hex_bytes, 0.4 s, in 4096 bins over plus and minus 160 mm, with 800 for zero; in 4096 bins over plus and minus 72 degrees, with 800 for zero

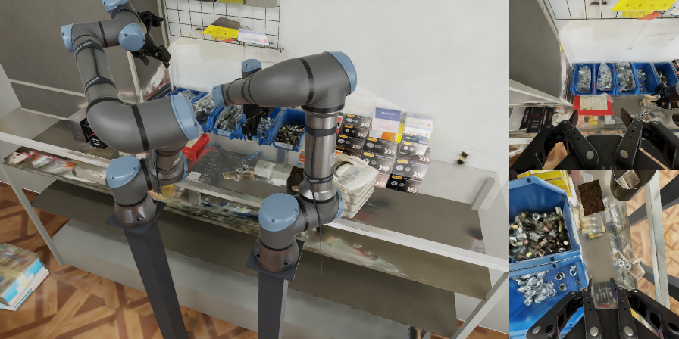R -8 843 1225, 0 100 0, -50 0 -87, 40. L -370 556 1280, 18 87 45, 94 -2 -34, 87. Camera 978, 0 65 76, 100 0 0

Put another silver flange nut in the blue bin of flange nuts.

83797DA29800800800898800800800800800800004
